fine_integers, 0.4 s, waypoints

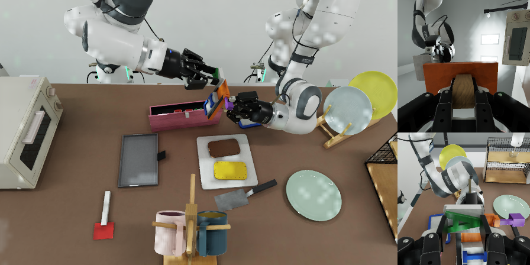R 469 37 359, -10 90 -41, 99 10 -3, 42. L 480 75 261, 6 -92 38, 5 -38 -92, 25. Camera 1059 -28 894, -59 3 -81, 2 100 3
46851,3720,35949,-14387,-15528,-8904,4153,47956,7468,26147,-263,17059,-25482,2486

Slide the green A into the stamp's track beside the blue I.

48083,5701,36549,-13937,-15428,-9337,168,47940,7473,26211,-184,17061,-25481,24
